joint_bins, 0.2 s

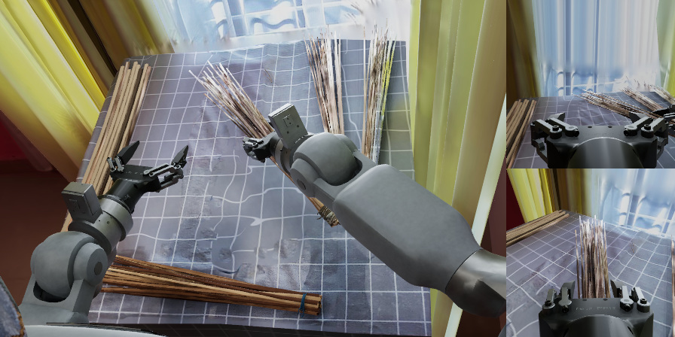R joints -30 67 -30 82 46 -27 8, 628 60 70, 67 53 -52, 62 -78 -1, 57. L joints 86 -79 -33 -117 -12 25 5, 536 209 159, 95 -16 -26, -16 -99 3, 102. Camera -11 -189 858, 55 25 -79, 13 -97 -21

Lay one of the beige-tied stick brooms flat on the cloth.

130 121 114 136 120 136 103 38 128 128 128 128 128 128 128 255
